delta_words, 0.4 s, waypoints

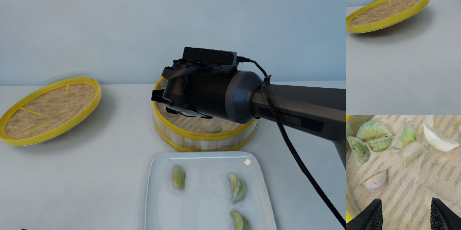R 24 415 428, 7 76 65, 98 7 -18, 41. L -282 400 154, 2 37 93, 99 8 -6, 99. Camera 533, -3 72 69, 100 4 0

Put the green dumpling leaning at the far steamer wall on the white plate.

R right 60 down 42 away 138 tipaway 11 cw 21 tipleft 2 open 1 L right 0
